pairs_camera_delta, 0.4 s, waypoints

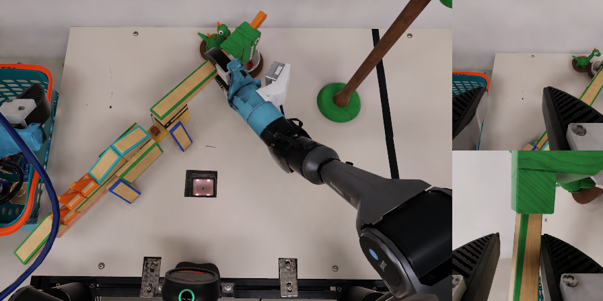R -24 -177 639, -56 -73 40, 16 38 91, 35. L -277 -71 405, 1 -63 78, 100 0 0, 53. Camera 690, 0 -28 -96

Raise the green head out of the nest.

R: position x=-4 y=+0 z=-24 rotation rx=+7.2 ry=+4.8 rz=-1.6 grip=-1 | L: position x=+0 y=+0 z=+0 rotation rx=+0.0 ry=+0.0 rz=+0.1 grip=+1
